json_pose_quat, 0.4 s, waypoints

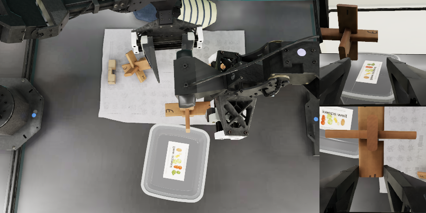R -15 -68 240, -8 30 -95, 100 5 -7, 27. L 57 12 224, -100 -9 1, -9 100 -3, 41. Camera -141 14 790, 22 3 -98, 3 -100 -2
{"right": {"position": [-0.015, -0.068, 0.240], "rotation": [0.136, -0.683, -0.713, -0.081], "gripper": 0.027}, "left": {"position": [0.057, 0.012, 0.224], "rotation": [0.711, 0.021, -0.702, 0.043], "gripper": 0.041}}

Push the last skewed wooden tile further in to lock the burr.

{"right": {"position": [0.059, -0.108, 0.190], "rotation": [0.134, -0.780, -0.606, 0.077], "gripper": 0.000}, "left": {"position": [0.087, 0.102, 0.291], "rotation": [0.709, 0.034, -0.703, 0.045]}}
